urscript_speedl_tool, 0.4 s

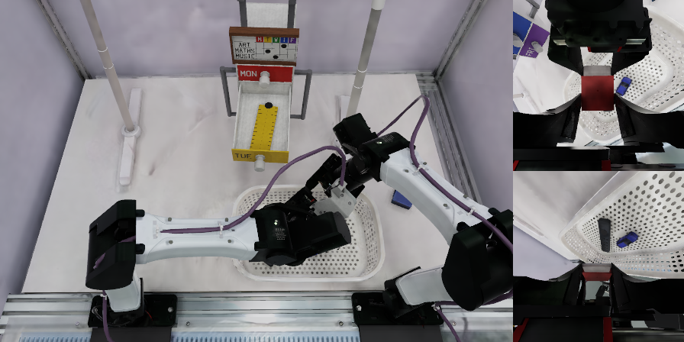R 116 798 387, -41 91 9, 68 37 -63, 56. L 80 784 340, 30 64 70, 68 37 -63, 63. Camera 944, -2 86 51, 100 2 0

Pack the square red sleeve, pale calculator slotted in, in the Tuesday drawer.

speedl(in_tool([-0.020, 0.002, 0.002, 0.00, 0.00, 0.00]), a=5) # right
rq_move(112) # right
speedl(in_tool([0.000, 0.002, -0.003, 0.00, 0.00, 0.00]), a=5) # left
rq_move(193) # left
